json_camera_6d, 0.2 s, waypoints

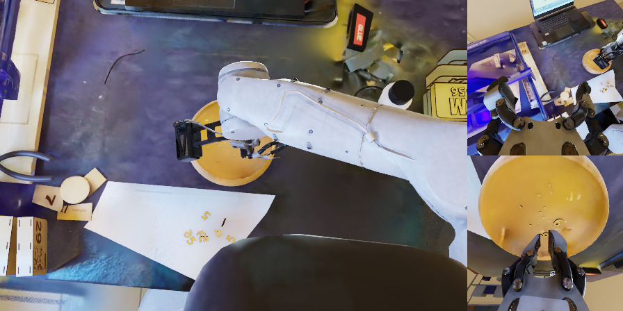R 21 -32 987, 0 19 98, -11 -98 19, 15. L -385 -79 708, 38 -62 69, 88 47 -7, 120. Camera 991, 0 -19 -98
{"right": {"position": [0.021, -0.032, 0.987], "rotation": [-0.994, 0.104, -0.024, -0.106, -0.975, 0.193], "gripper": 0.015}, "left": {"position": [-0.385, -0.079, 0.708], "rotation": [0.282, -0.631, -0.723, 0.879, 0.471, -0.068], "gripper": 0.120}}

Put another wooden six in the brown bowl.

{"right": {"position": [0.020, -0.032, 0.987], "rotation": [-0.994, 0.104, -0.024, -0.107, -0.975, 0.193], "gripper": 0.028}, "left": {"position": [-0.385, -0.079, 0.708], "rotation": [0.282, -0.631, -0.723, 0.879, 0.471, -0.068], "gripper": 0.120}}
